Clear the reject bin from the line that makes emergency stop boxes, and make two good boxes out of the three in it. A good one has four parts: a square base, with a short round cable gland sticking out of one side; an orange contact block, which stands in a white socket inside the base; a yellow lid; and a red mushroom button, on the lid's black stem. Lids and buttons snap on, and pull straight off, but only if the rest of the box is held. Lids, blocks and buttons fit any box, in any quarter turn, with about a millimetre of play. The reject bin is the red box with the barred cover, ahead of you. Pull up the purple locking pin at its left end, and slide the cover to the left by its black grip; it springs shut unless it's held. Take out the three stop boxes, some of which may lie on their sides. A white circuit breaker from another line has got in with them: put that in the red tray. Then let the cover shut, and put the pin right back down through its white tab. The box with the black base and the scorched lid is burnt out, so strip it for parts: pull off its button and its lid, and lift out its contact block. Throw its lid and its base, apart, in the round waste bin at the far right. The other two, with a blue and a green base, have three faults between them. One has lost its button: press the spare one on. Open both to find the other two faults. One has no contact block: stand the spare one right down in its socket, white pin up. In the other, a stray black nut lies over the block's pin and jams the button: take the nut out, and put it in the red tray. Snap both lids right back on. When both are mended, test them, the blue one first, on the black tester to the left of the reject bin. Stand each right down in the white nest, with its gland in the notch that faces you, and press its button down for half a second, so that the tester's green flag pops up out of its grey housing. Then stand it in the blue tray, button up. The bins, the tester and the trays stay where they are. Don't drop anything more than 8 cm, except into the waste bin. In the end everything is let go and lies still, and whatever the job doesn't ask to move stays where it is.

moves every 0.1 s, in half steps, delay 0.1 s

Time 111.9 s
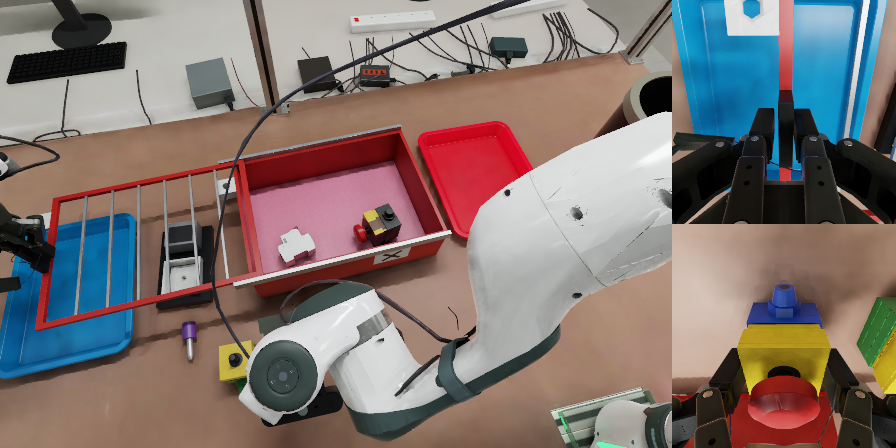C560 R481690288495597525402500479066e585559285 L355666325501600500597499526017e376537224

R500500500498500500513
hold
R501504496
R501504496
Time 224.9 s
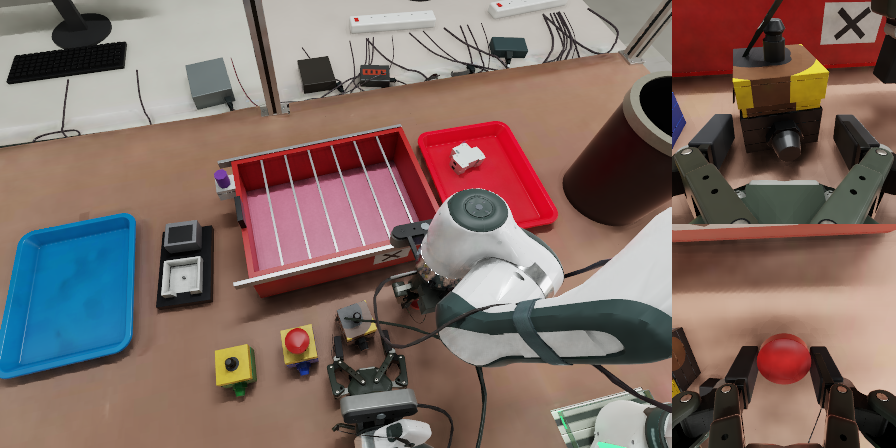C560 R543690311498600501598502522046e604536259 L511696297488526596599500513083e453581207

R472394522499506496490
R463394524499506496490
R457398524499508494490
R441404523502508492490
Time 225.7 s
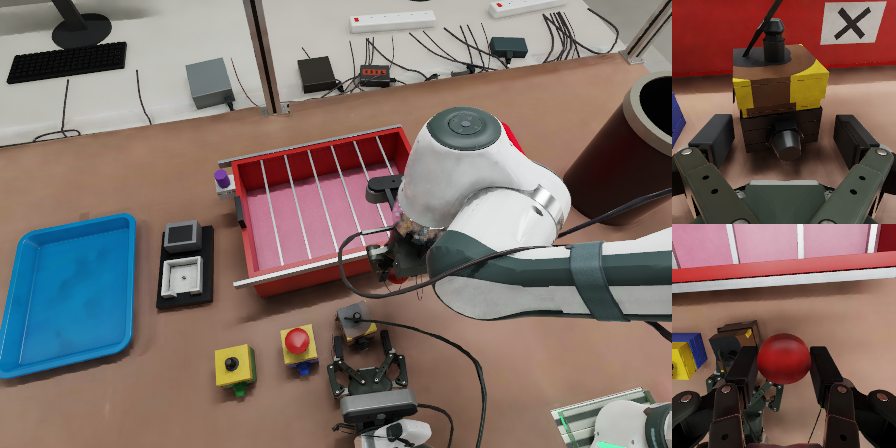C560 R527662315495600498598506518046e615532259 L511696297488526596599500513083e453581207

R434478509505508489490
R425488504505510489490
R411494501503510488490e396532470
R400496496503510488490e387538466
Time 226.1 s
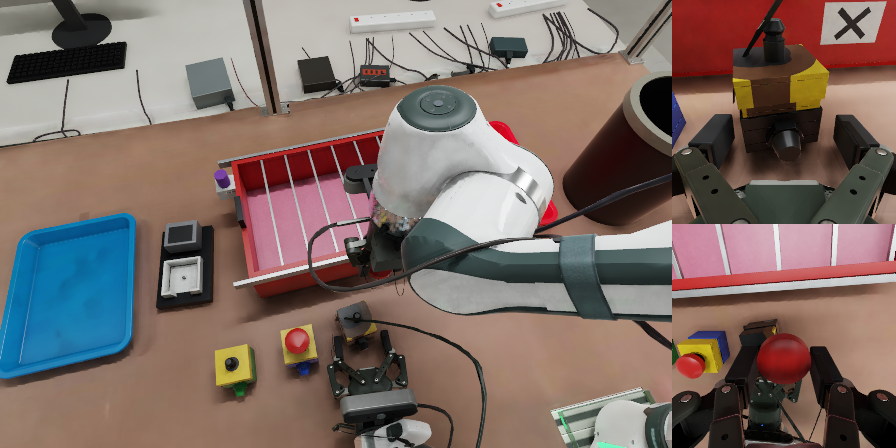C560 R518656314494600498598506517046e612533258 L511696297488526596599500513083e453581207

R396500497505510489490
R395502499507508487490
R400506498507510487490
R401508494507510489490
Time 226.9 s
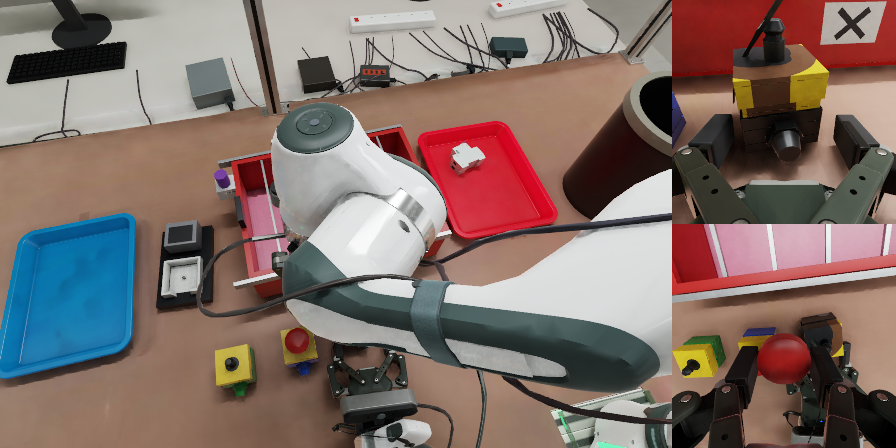C560 R491656307496600498599505513046e590543252 L511696297488526596599500513083e453581207

R402524480506510491490
R400524478506510491490
R400526469506510491490
R401528465506510491490
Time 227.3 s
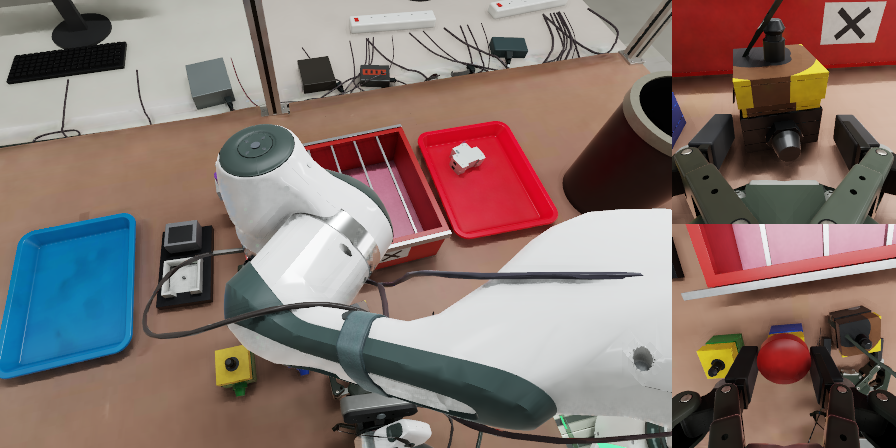C560 R478658302496600498599504510046e581550250 L511696297488526596599500513083e453581207

R427522478506508491490
R430524477506508493490
R427524472504508493490
R439518479504508493490
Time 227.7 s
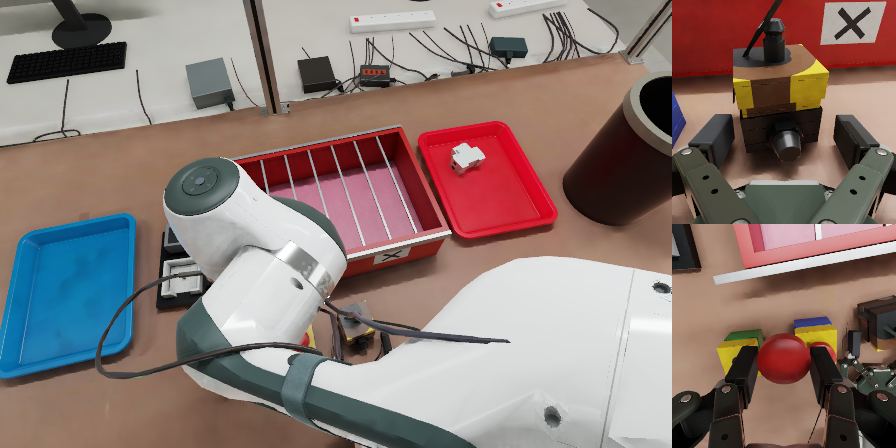C560 R468662296497600499600503508046e573557248 L511696297488526596599500513083e453581207

R435522470504508493490e446572485
R431526462505508495490e447578481
R440524467505508495490
R446526458508508494490
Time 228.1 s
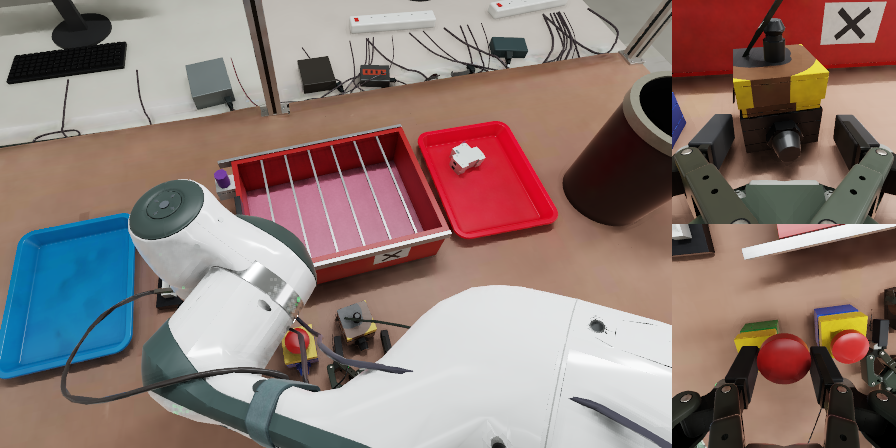C560 R460665290497600497600503506046e568563247 L511696297488526596599500513083e453581207

R456524452508508494490
R461520447508506494490
R470514455508506494490
R476514463508506494490
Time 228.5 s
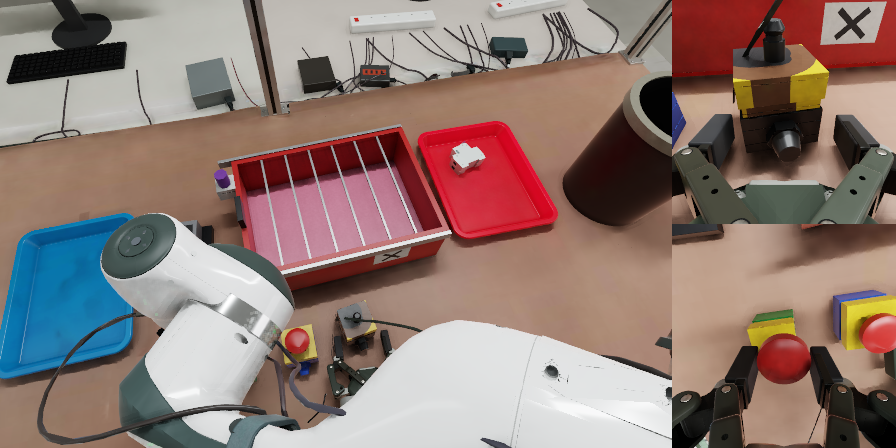C560 R454669283497600497600503505046e565569245 L511696297488526596599500513083e453581207

R482516471506506493490
R487518478505506495490
R488518481505506495490
R489512487507506496490
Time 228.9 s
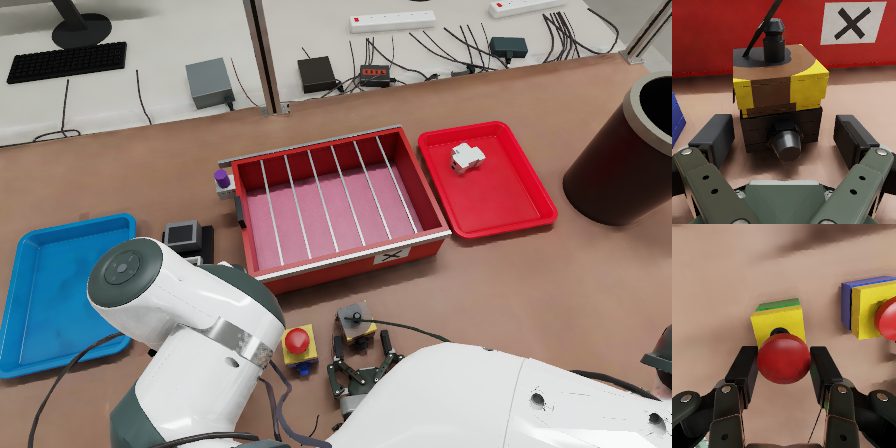C560 R453671278498600497600502504046e564571243 L511696297488526596599500513083e453581207

R490506491507504496490
R489502495507504498490
R488500497507504498490
R488500499507504498490
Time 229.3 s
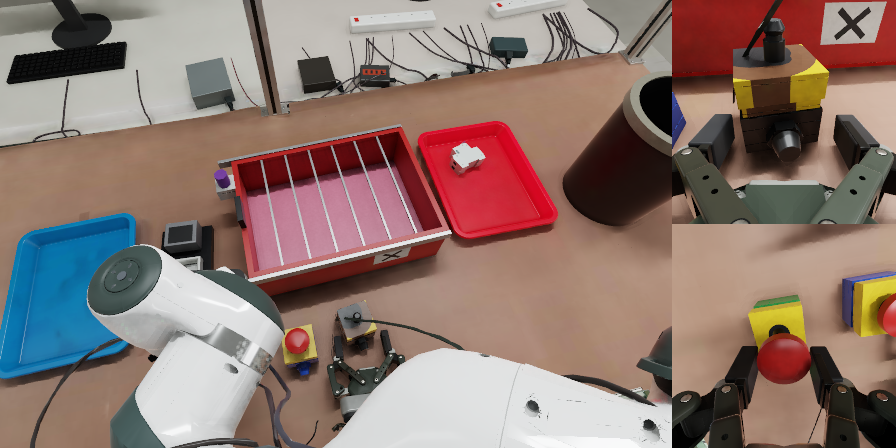C560 R453672277498600497600502504046e564571242 L511696297488526596599500513083e453581207

R488506499507504498490
R490514500507504498490
R496520501505502495490
R497522503505502497490
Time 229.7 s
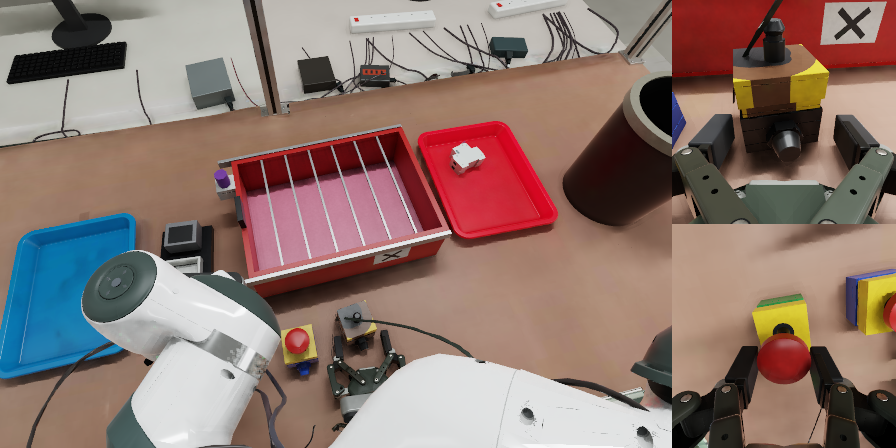C560 R452673277498600498600502503046e563572242 L511696297488526596599500513083e453581207

R499516506e489522485
R497508505e493518486
R496502507
R497498503
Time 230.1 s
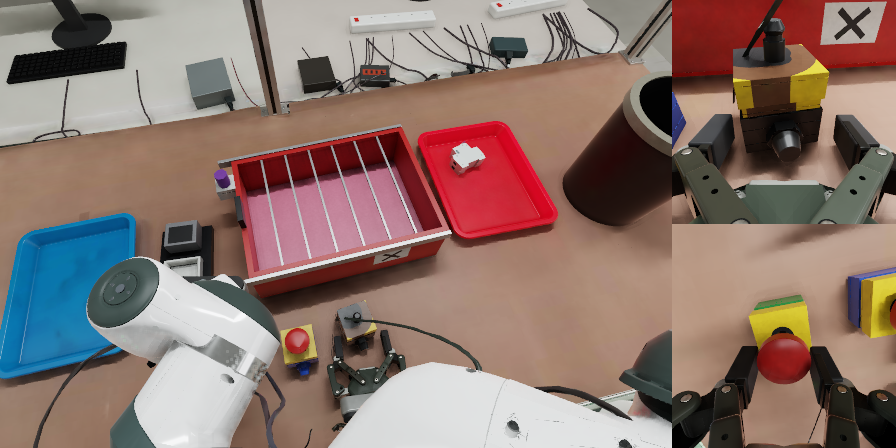C560 R452675277499600499600501502046e562574241 L511696297488526596599500513083e453581207

R499498504
R499498506
R501500504
hold
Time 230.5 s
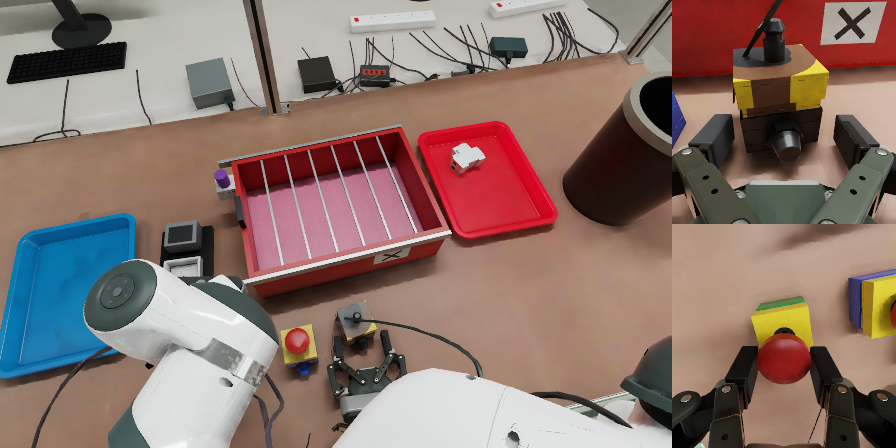C560 R451675277499600500600501502046e562575240 L511696297488526596599500513083e453581207

hold
hold
hold
hold
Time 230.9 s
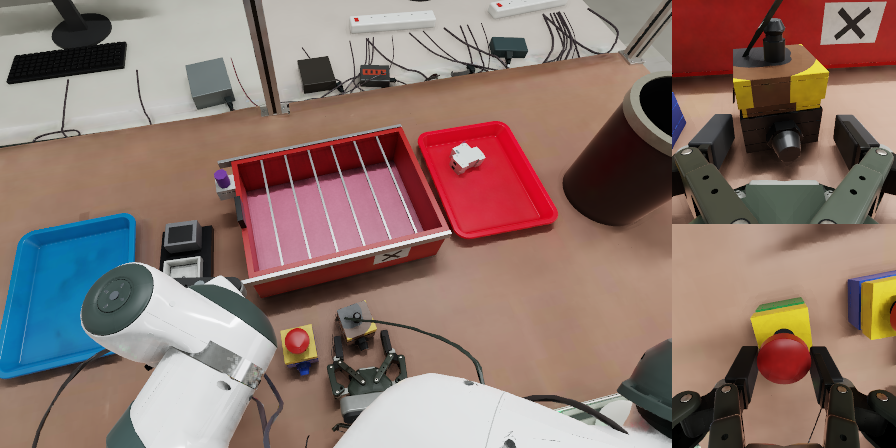C560 R451675277499600501600501502046e562575240 L511696297488526596599500513083e453581207

hold
R500502500
R500504500
R500508500
R500514500
R500516500
R500516502
R498510501
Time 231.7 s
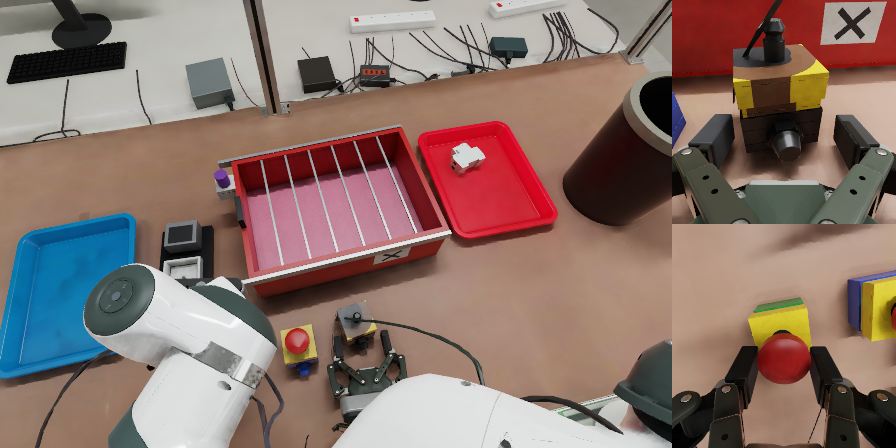C560 R452677277500600500600500502046e561576240 L511696297488526596599500513083e453581207

R496506501
R496504501
R496504501
R496504501
R496504501
R496504501
R496502501
hold
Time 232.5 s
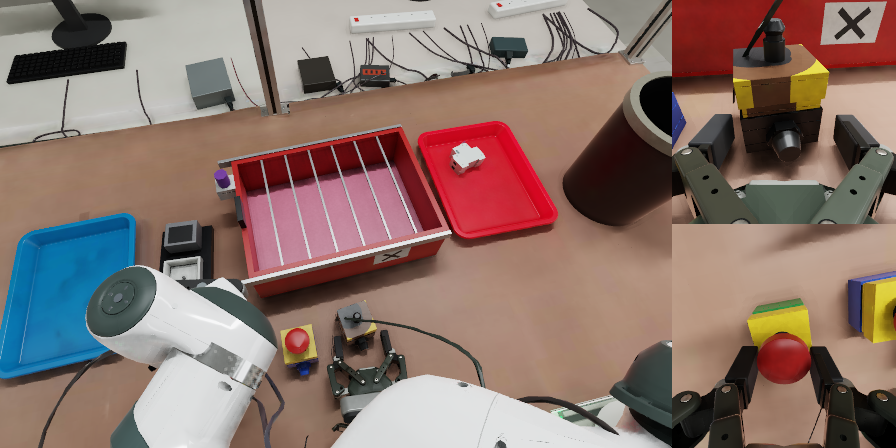C560 R452678277500600501600500502046e561576240 L511696297488526596599500513083e453581207

hold
hold
hold
hold
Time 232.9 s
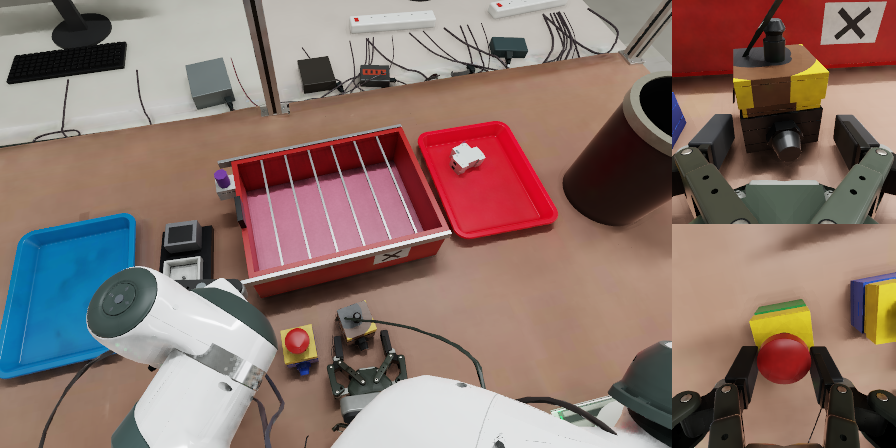C560 R451678277500600501600500502046e561577240 L511696297488526596599500513083e453581207

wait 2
R502502500
R502504500
R502510500
R502514500
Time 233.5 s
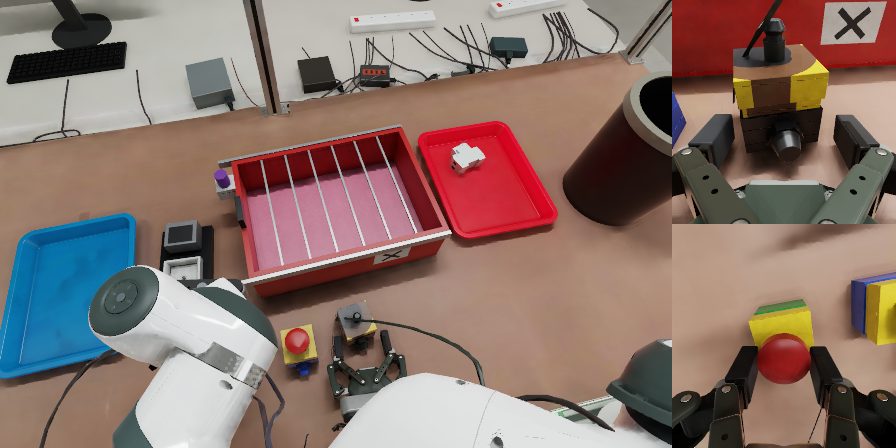C560 R451678277499600500600501502046e561577240 L511696297488526596599500513083e453581207

R502520500
R502526500
R502530500
R502526500e496510501 Le500500500
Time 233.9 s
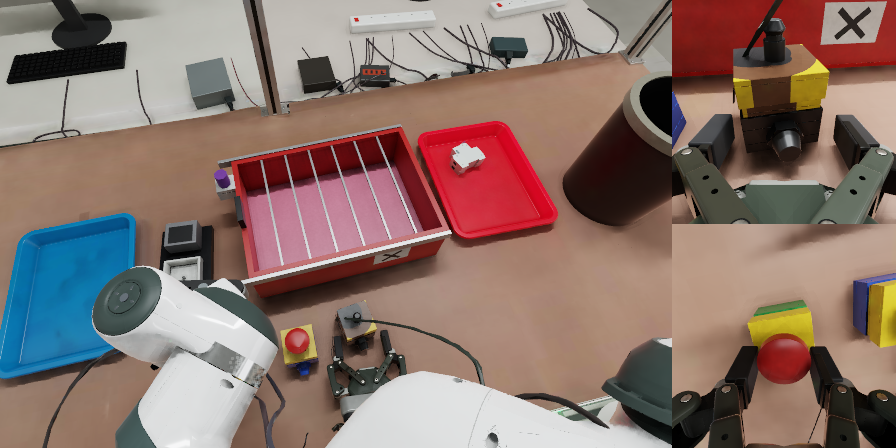C560 R451680277499600500600501502046e561577240 L511696297488526596599500513083e453581207

R502528500
R502530500
R502526499e496508501 Le500500500
R504530499
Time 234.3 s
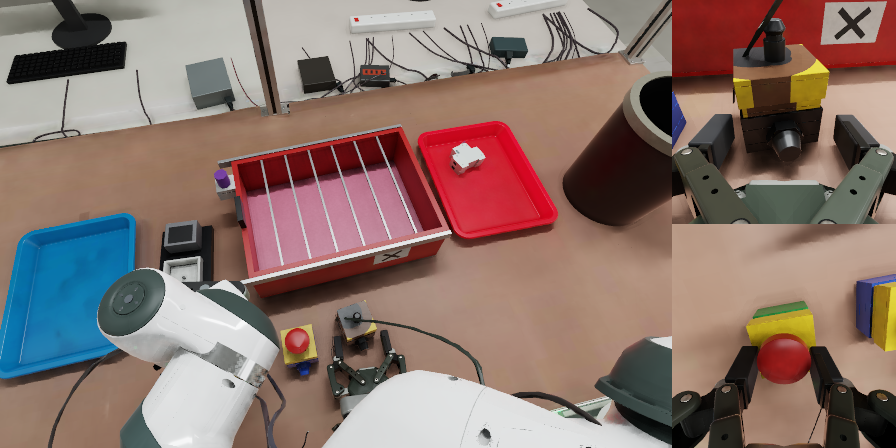C560 R451681277499600500600501502046e560578241 L511696297488526596599500513083e453581207

R504530499
R504528501e495508503 Le500500500
R506528501
R506532501
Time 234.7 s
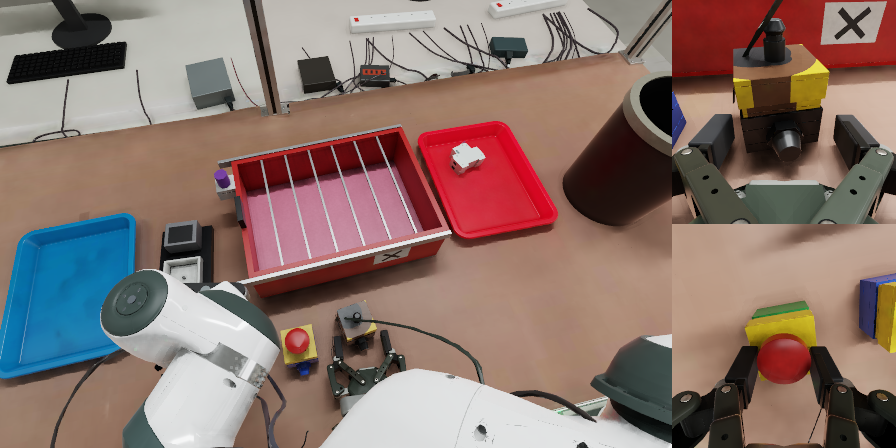C560 R451682277499600499600501502046e560578241 L511696297488526596599500513083e453581207

R506532501e495510505 Le500500500
R506536501
R506540501
R508540502
R508540502
R508540502505500497490
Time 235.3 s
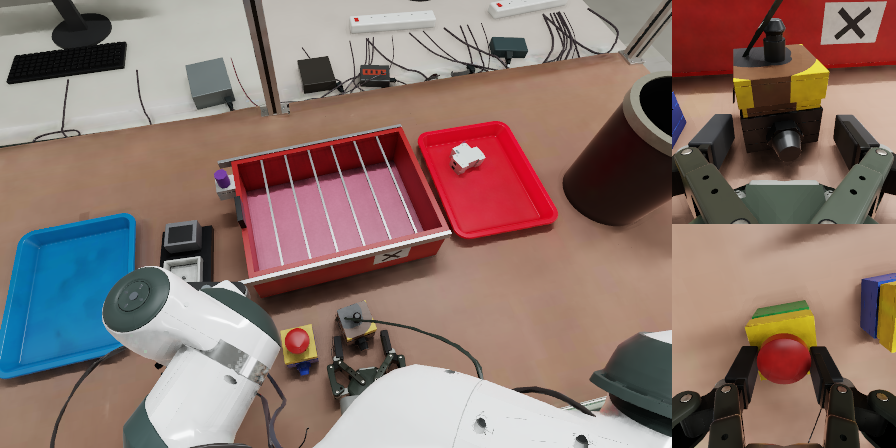C560 R451682277498600498600502502046e560578242 L511696297488526596599500513083e453581207

R508540502505500497490
R508540502505500497490
R508540502505500497490
R508540502505500497490
R508540502505500497490
R508540502505500497490
R508540502505500497490
R508530502505500497490
R508520502505500497490
R508510502505500497490
R508500502505500497490
R508500502505500497536
R508500502505500497536e500502490
R508500502505500497536e500502490
R508500502505500497529
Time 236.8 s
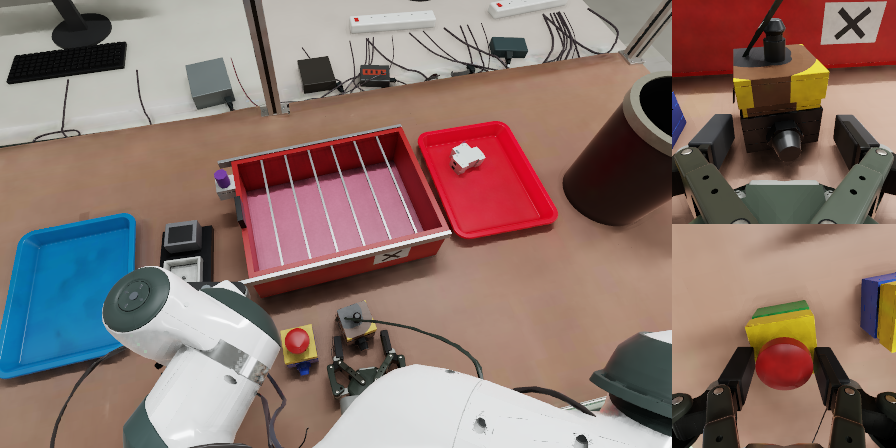C560 R451682277498600498600502502059e560578242 L511696297488526596599500513083e453581207

R508500502505500497517
R508500502505500497506
R508502502505500497500
R508502502
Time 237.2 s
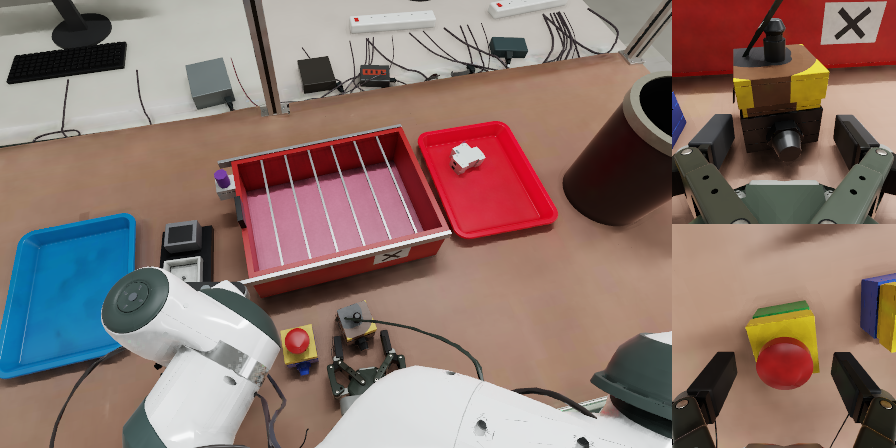C560 R450682277498600499600502502082e560578241 L511696297488526596599500513083e453581207

R508504500
R508504502
R508502502
R508500502
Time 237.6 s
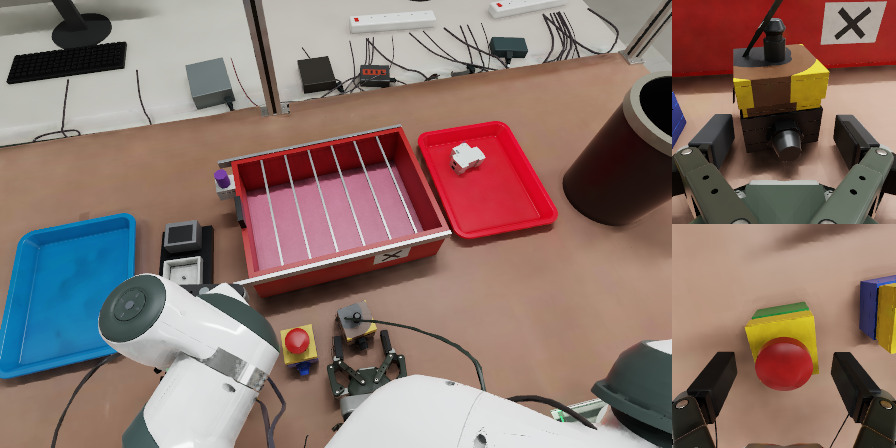C560 R451683277499600501600501503082e560578240 L511696297488526596599500513083e453581207

R506498499
R504480499
R506460499498500500500
R524436504498494500500
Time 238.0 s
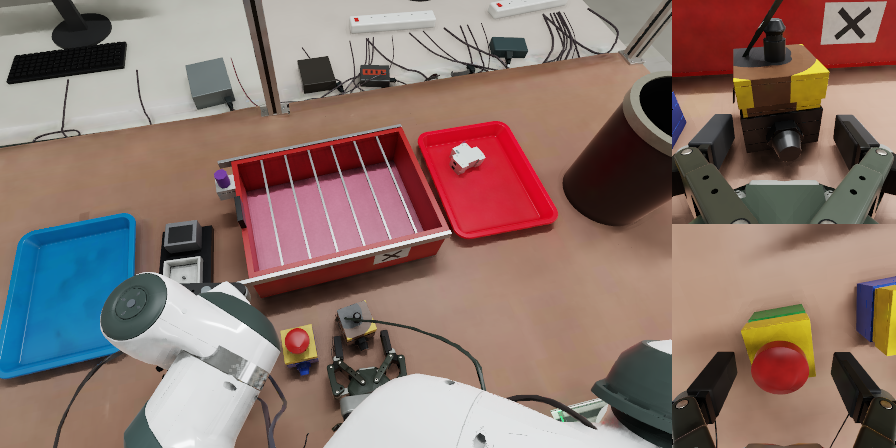C560 R452683278500600501600500502082e560578240 L511696297488526596599500513083e453581207

R541416508498490500500
R567418514498486500500
R590428520498484500500
R604448519496482499500
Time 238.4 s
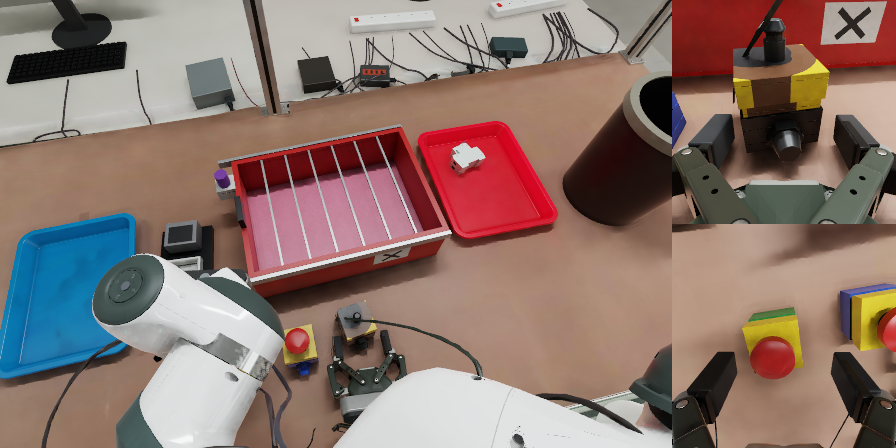C560 R455674281500600502600500505082e563572240 L511696297488526596599500513083e453581207

R609464518498480500500
R607478518498480501500e567412486
R603486517500480502500e567420486
R601492517500480502500
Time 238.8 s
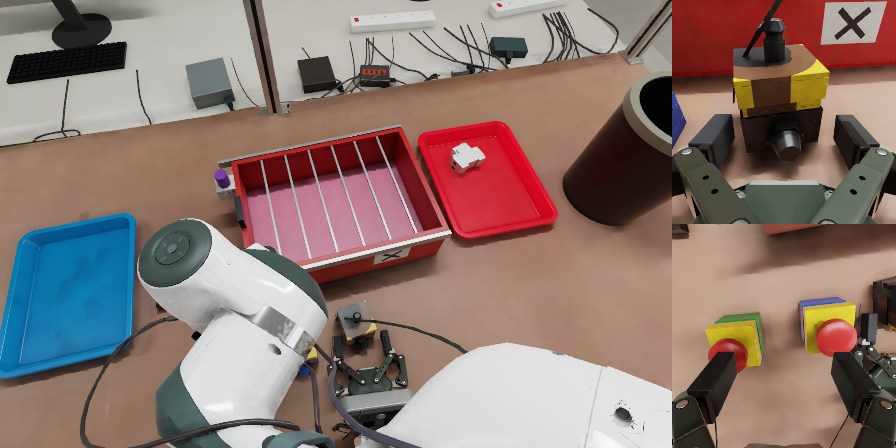C560 R469668286501600501599499511082e571561238 L511696297488526596599500513083e453581207

R598494514499480504500
R598496514499480504500
R598498514499478504500
R598498514497478503500
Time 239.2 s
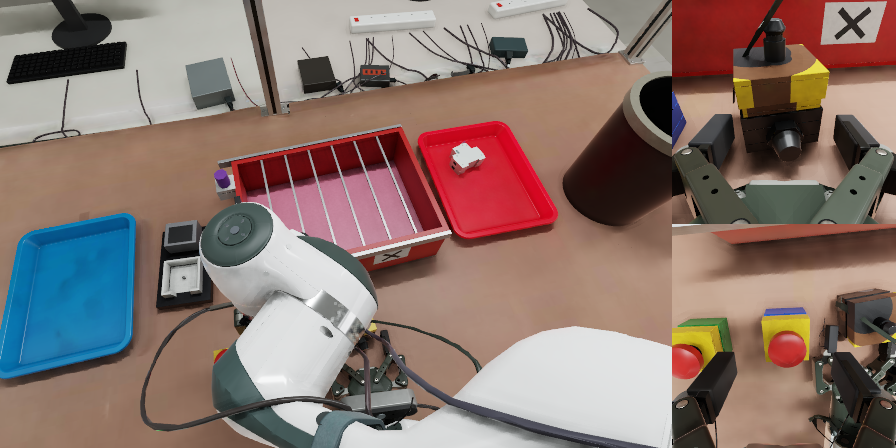C560 R482668291501600501598499517082e578553237 L511696297488526596599500513083e453581207

R596500511497478503500
R594504513497478503500e567446514
R590508510499478504500e563452513
R565506502499482504500
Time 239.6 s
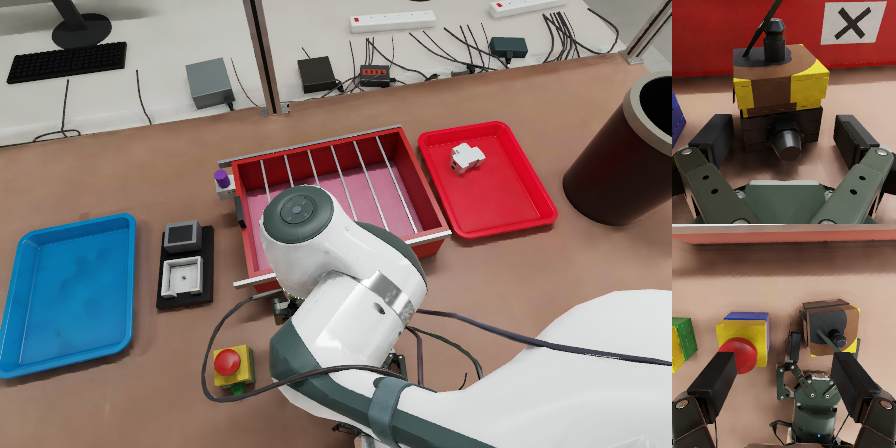C560 R496669296502600500597498524082e585547239 L511696297488526596599500513083e453581207

R554512497501482504500
R544512496501482504500
R542514498501482504500
R537512499501484504500
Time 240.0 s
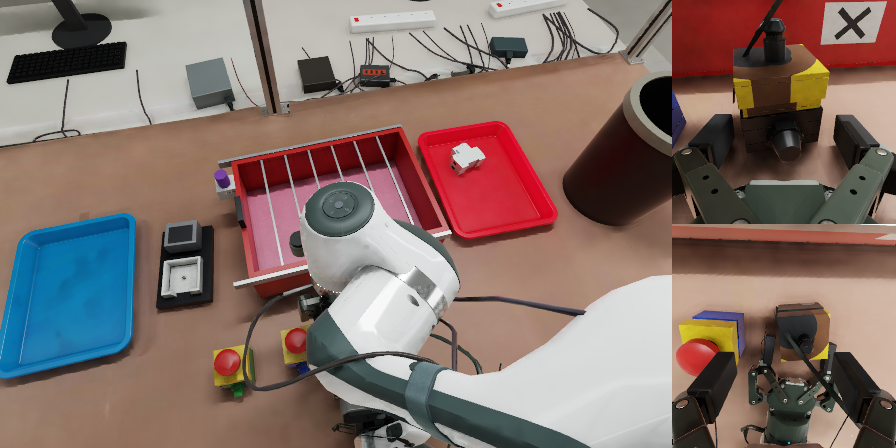C560 R504672298501600500596499528082e589543240 L511696297488526596599500513083e453581207

R528506495499486504500
R518506492499488504500
R509506490501488504500
R504510491501488504500
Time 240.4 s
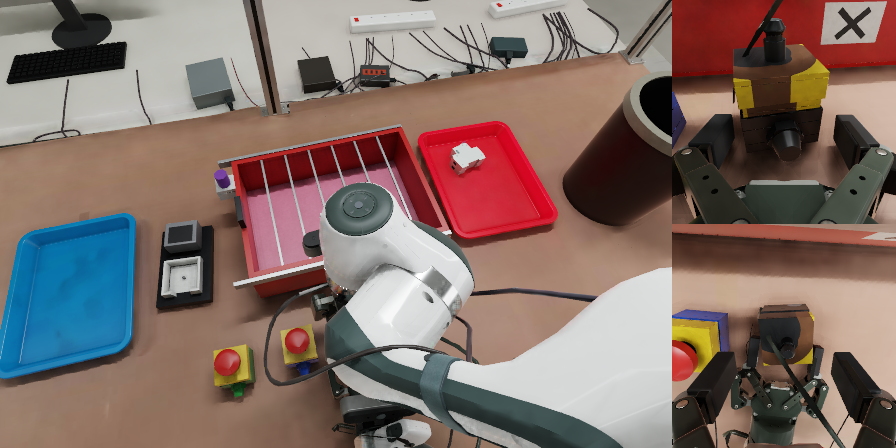C560 R509674300502600500595498530082e590542241 L511696297488526596599500513083e453581207

R504512491501488504500
R504516491501488504500
R502518490499490504500
R499514487499490504500
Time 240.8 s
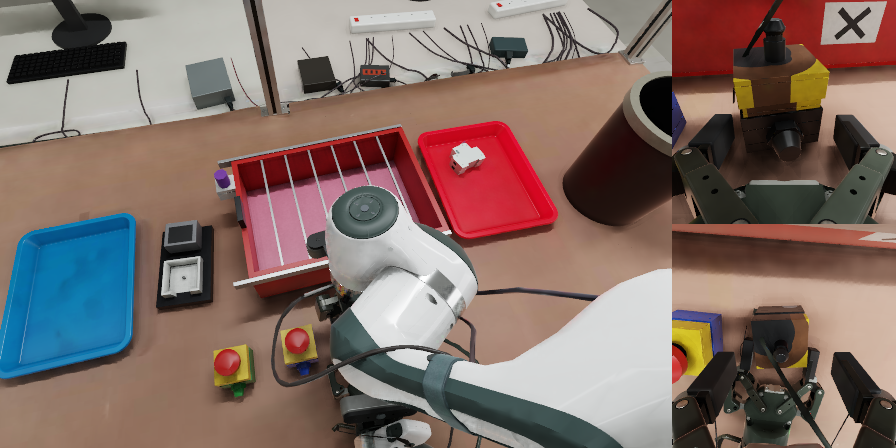C560 R511676300502600501595498532082e590542241 L511696297488526596599500513083e453581207

R495510488499490506500
R490506489499492506500
R490506491499492506500
R490504489499492506500
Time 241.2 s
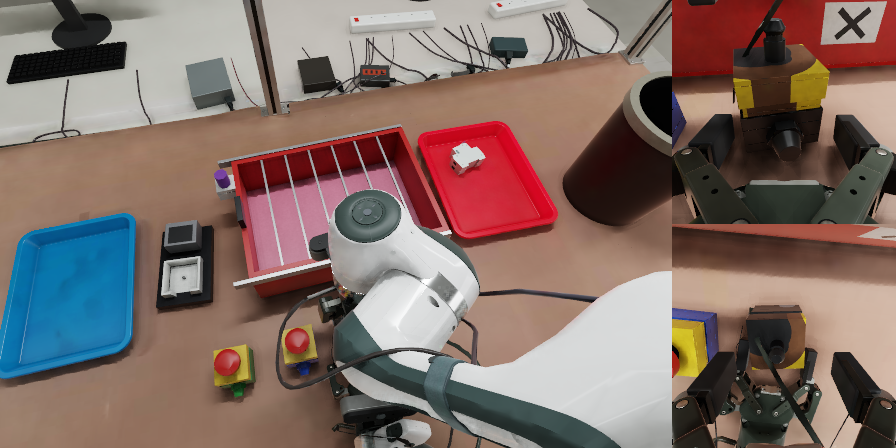C560 R512677300502600501595498532082e590542241 L511696297488526596599500513083e453581207

R490504489499492506500
R492504490499494506500
R496500491
R498496493
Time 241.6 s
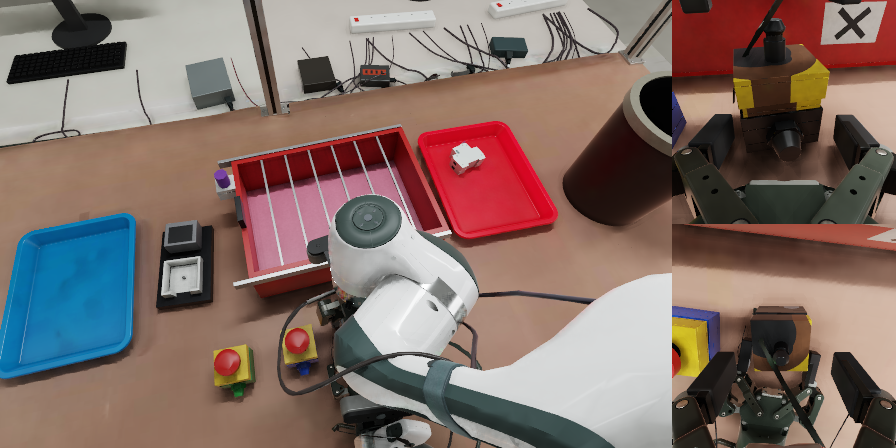C560 R511678300501600501594499535082e590542241 L511696297488526596599500513083e453581207

R499494494
R499494496
hold
hold
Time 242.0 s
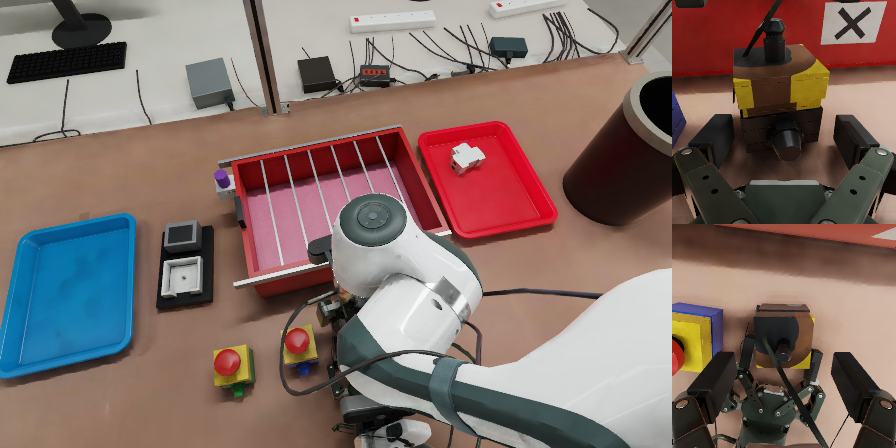C560 R510677299499600500593501536082e591542242 L511696297488526596599500513083e453581207

hold
R500504502
R500504502
R500504502
R500504502
R499502504
R499502504
R499502504
R499502504
R499502504
R499502504
R499502504
R499502504
R499514504
R499526504
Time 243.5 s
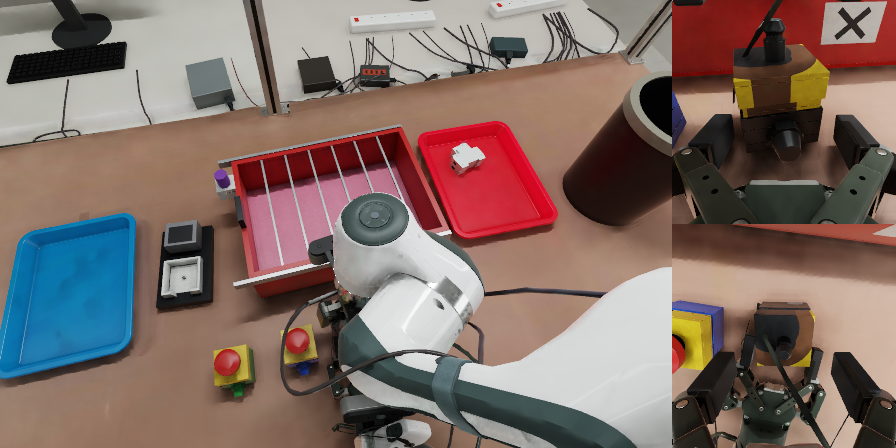C560 R510677298499600500593501536082e592542242 L511696297488526596599500513083e453581207

R499540504
R501548504
R501540504
R501536504
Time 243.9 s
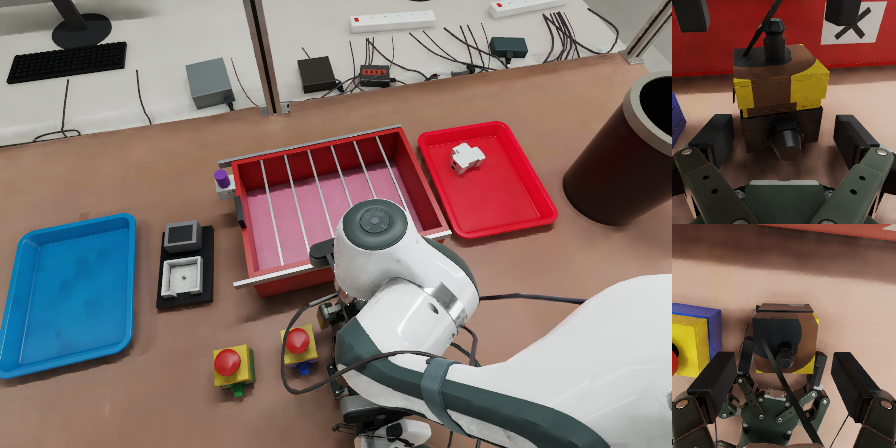C560 R510681298498600499594502535082e589543242 L511696297488526596599500513083e453581207

R499528504
R498524501
R496522501
R496520501
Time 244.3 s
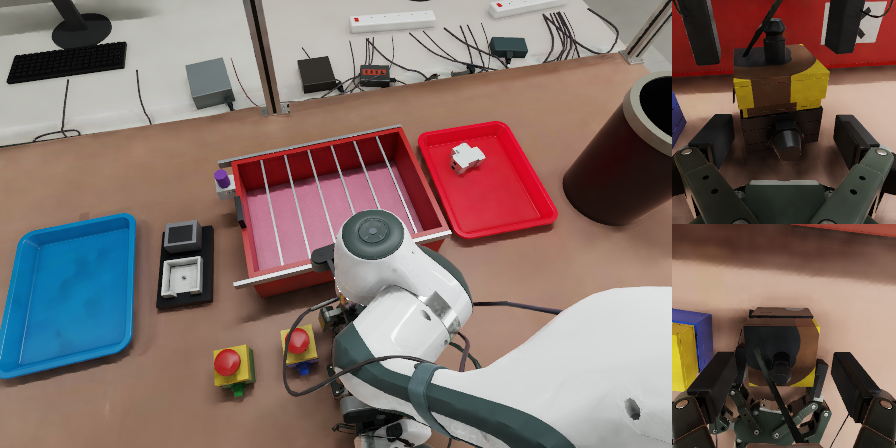C560 R511686299499600500594501535082e586545241 L511696297488526596599500513083e453581207

R495520503
R495522503
R495516503
R493510502
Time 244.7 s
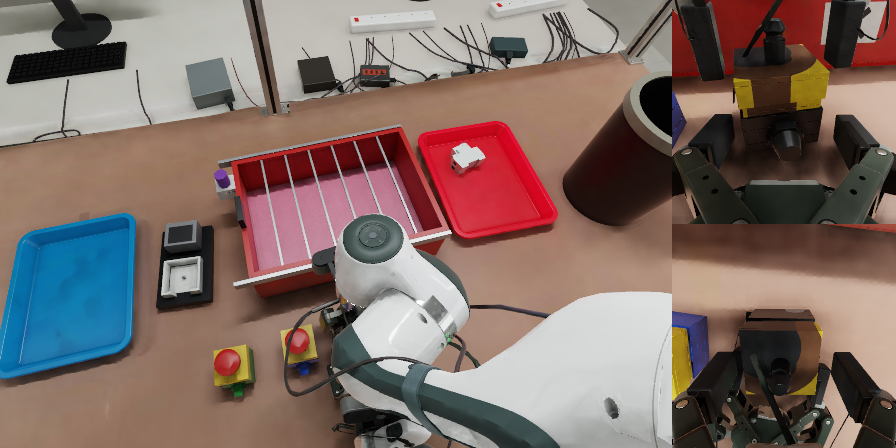C560 R511689298499600500594501535082e585546241 L511696297488526596599500513083e453581207

R493504502
R491502502
R491500502
R491500502
R491500502
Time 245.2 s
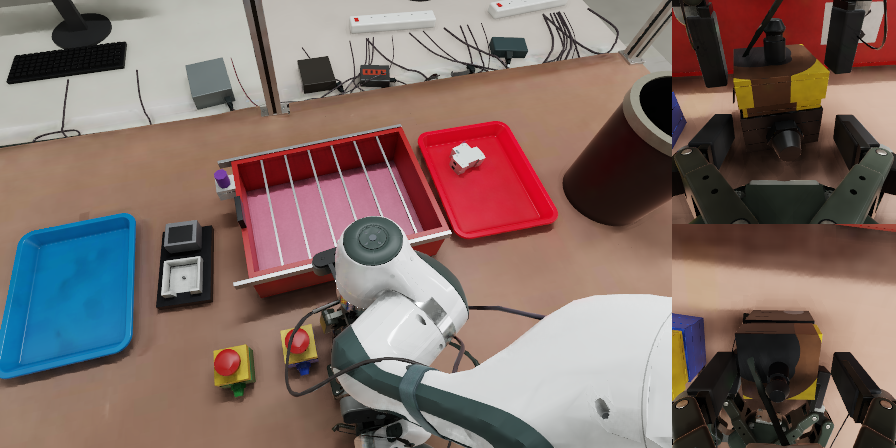C560 R511689299499600500594501535082e584547241 L511696297488526596599500513083e453581207

R491500502
R493500502
hold
hold
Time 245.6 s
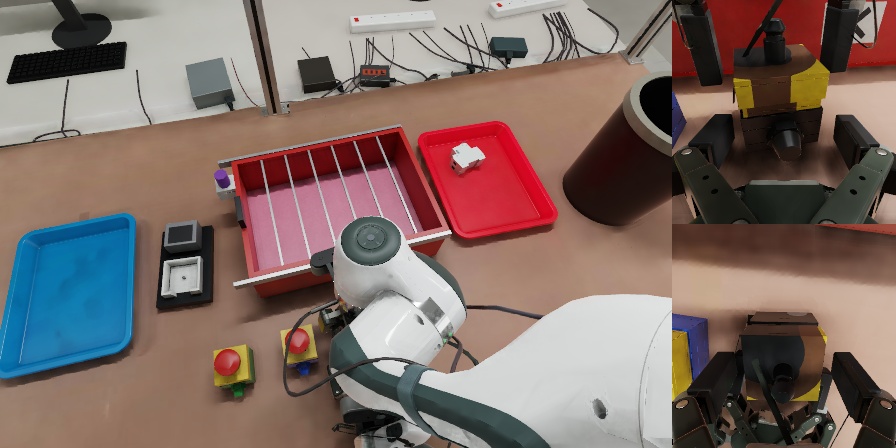C560 R510689299499600500593501536082e584547241 L511696297488526596599500513083e453581207

hold
hold
hold
R503498497
R503498497
R503498497
R503498497
R503498497
R503498497
R503498497
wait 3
R500498498500500500460
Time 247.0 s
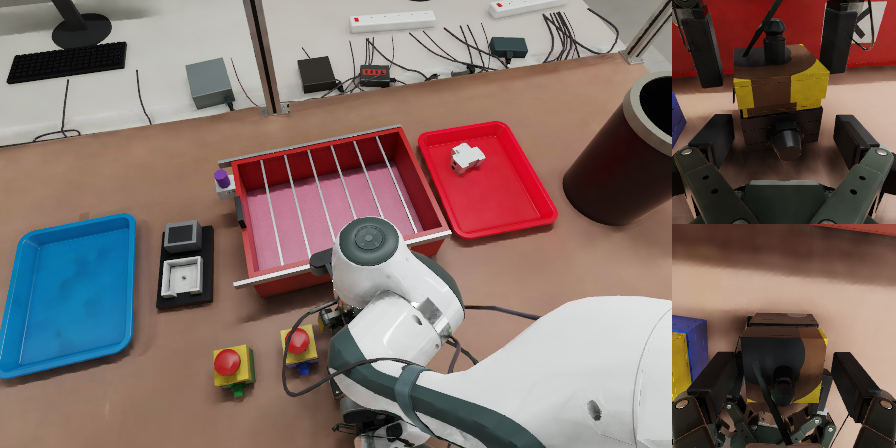C560 R510690299499600501593500536082e583548241 L511696297488526596599500513083e453581207

R500498498500500500460
R500498498500500500460
R500498498500500500460
R500498498500500500460
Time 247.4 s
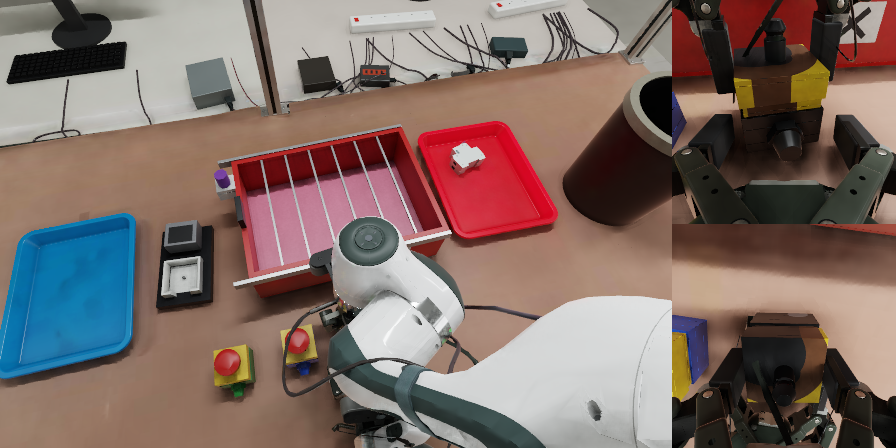C560 R510690299499600500593500536063e583548241 L511696297488526596599500513083e453581207

R500498498500500500460
R500498498500500500460
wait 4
R502492499500504500490
R503486497500506500490
R506486491500518500490
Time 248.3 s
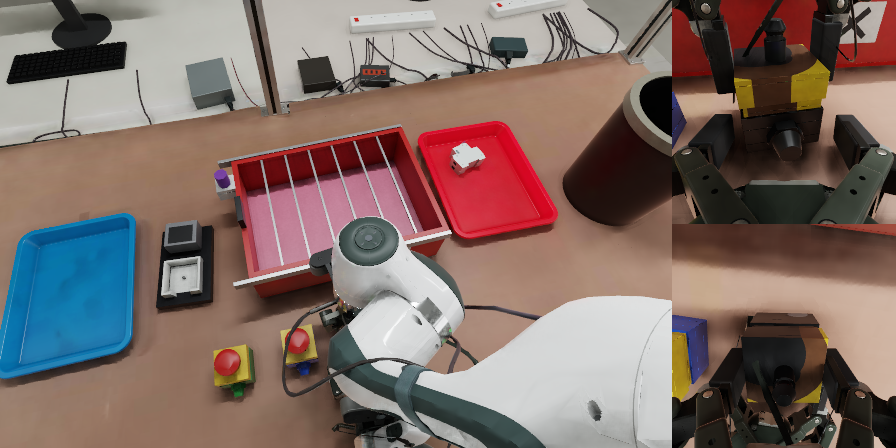C560 R510690299499600500593500536063e583548241 L511696297488526596599500513083e453581207

R509486488500528500490
R510488484500530500490
R513490482500532500490
R517492482500534502490
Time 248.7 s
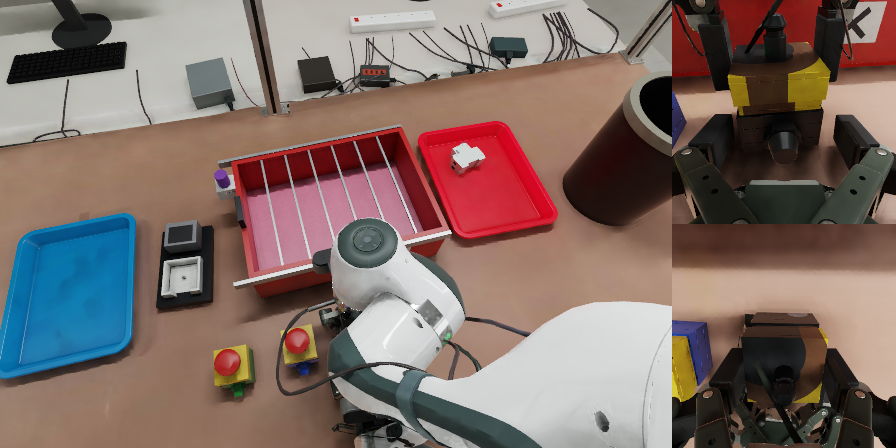C560 R511689298500600501597499525063e584547240 L511696297488526596599500513083e453581207

R514494487500526502490
R511494490499516504490
R508492494499510504490
R505492497499506504490
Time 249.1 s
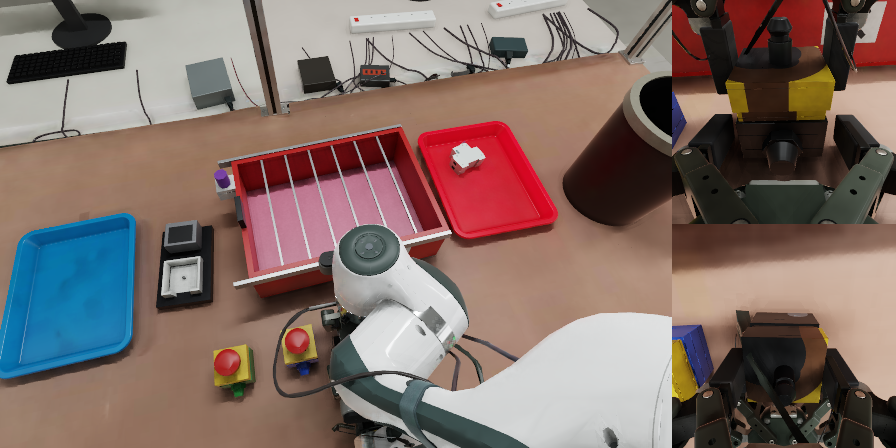C560 R512689296501600501599499516063e584547238 L511696297488526596599500513083e453581207

R505490497499506504490
R505492497499506504490
R503492497
R501494496
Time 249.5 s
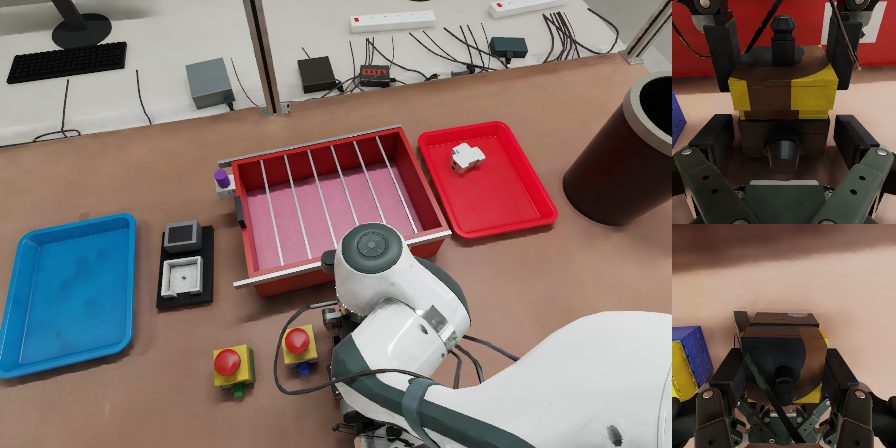C560 R512689296501600500599499514063e585547238 L511696297488526596599500513083e453581207

R500496498
hold
hold
R497502503
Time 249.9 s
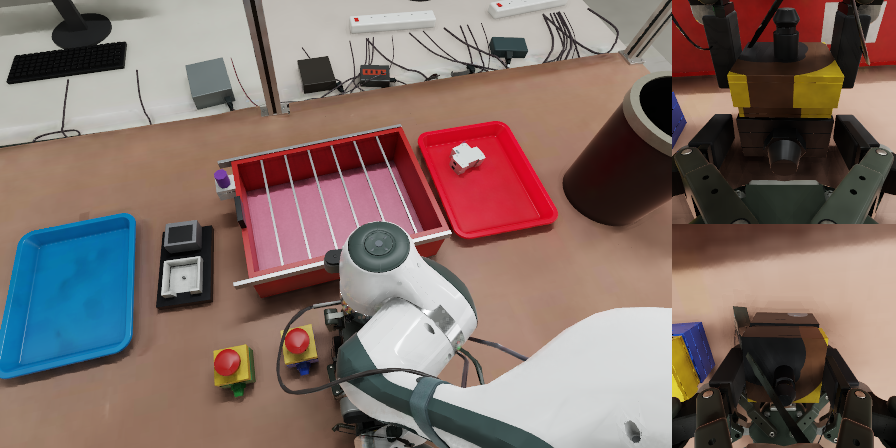C560 R513688295499600500599501512063e586545239 L511696297488526596599500513083e453581207

R497502503
R497502503
R497502503
R497502503
R497502503
R497502503
R497502503
R497502503
R497502503
R497502503
R497502503
R497502503
R497502503
R497502503 L500500500500502500460
R499502504 L500500500500502500460
